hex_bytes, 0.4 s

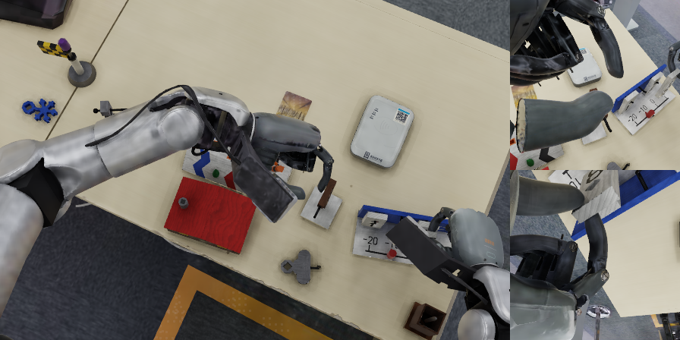R 288 1099 209, -38 92 -2, -9 -1 100, 3, tips -22 156 33, -9 159 81, -19 121 31, -40 123 35, -59 115 34. L 80 958 247, 29 72 -63, -93 5 -37, 21, tips 45 -120 84, 40 -148 119, 16 -111 61, -1 -116 67, -23 -112 66. Camera 1228, 0 96 28, 100 0 0

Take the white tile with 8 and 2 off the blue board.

9A17F964C66F93F791FFF8008008008008008008008008008008008008008008007EC8477F1A67841733BB4800800800800800800800800800800800800800800800
